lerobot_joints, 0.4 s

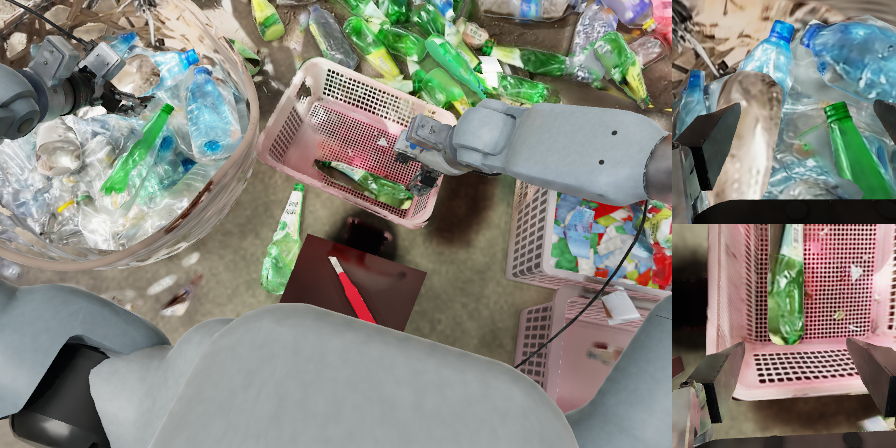R joints -145 -71 69 91 75 -24 -13, 446 -33 226, 7 24 -97, 100 -6 5, 70. L joints 85 29 3 -103 -88 -7 7, 427 495 348, 56 -12 -82, -43 -89 -17, 83. Camera 100 24 1209, 20 6 -98, 28 -96 0
{"right_j1.pos": -144.5, "right_j2.pos": -71.3, "right_j3.pos": 69.0, "right_j4.pos": 91.2, "right_j5.pos": 75.2, "right_j6.pos": -24.2, "right_j7.pos": -12.8, "right_grip.pos": 69, "left_j1.pos": 84.6, "left_j2.pos": 28.7, "left_j3.pos": 3.2, "left_j4.pos": -103.4, "left_j5.pos": -87.8, "left_j6.pos": -6.7, "left_j7.pos": 7.2, "left_grip.pos": 82}

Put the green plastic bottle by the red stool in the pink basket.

{"right_j1.pos": -136.8, "right_j2.pos": -67.1, "right_j3.pos": 64.3, "right_j4.pos": 96.4, "right_j5.pos": 73.8, "right_j6.pos": -21.1, "right_j7.pos": -16.2, "right_grip.pos": 70, "left_j1.pos": 81.9, "left_j2.pos": 28.1, "left_j3.pos": 6.2, "left_j4.pos": -112.5, "left_j5.pos": -87.8, "left_j6.pos": -11.5, "left_j7.pos": -2.6, "left_grip.pos": 81}
